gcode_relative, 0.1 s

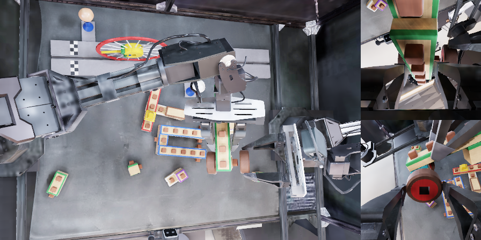R -60 -105 337, -2 87 -49, 91 -18 -36, 51. L -24 -46 340, -66 -30 -69, -5 -90 44, 32. Camera -4 197 870, 7 -27 -96, -2 -96 27

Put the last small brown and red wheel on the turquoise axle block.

T1 G91 G1 X-0.3 Y1.3 Z-0.7 A0.0 B0.0 C0.0 S10.0
T2 G91 G1 X0.0 Y0.0 Z0.0 A0.0 B0.0 C0.0 S0.0
